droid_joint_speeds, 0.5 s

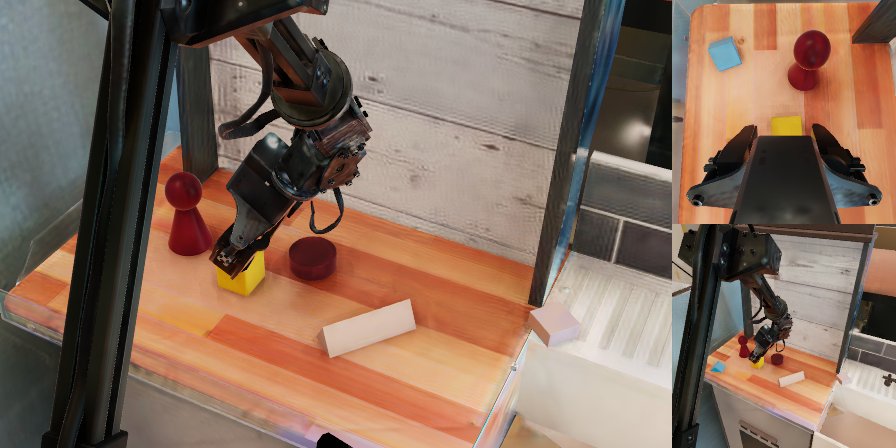R joints 12 35 13 48 46 -115, 338 158 49, -1 53 -85, 100 2 0, 48. Camera -124 -192 530, 67 39 -63, 50 -87 0

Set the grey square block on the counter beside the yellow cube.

[-0.68, -0.26, 0.32, -0.01, -0.01, -0.04, 0.12]
